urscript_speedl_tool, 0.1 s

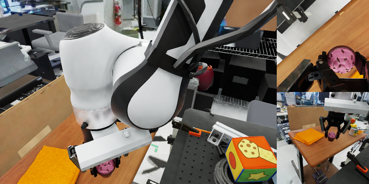R -84 432 309, 0 100 0, -90 0 -44, 52. Camera 507, 0 55 84, 100 0 0

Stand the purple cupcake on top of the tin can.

speedl(in_tool([0.000, 0.000, 0.000, 0.00, 0.00, 0.00]), a=5)
rq_move(221)
